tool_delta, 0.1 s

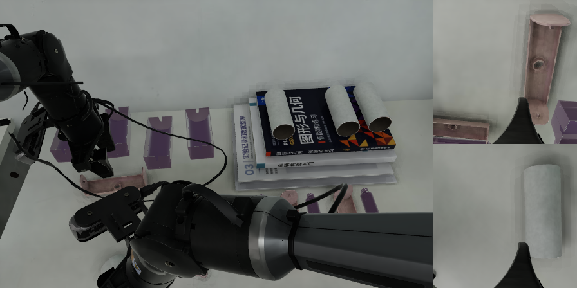R -120 473 190, -35 93 16, 75 17 64, 58. L -214 480 407, 17 98 2, -13 0 99, 50. Camera 565, -3 74 67, 100 4 0

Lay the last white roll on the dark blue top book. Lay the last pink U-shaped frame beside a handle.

R500500500500500500501 L500500502500501500501
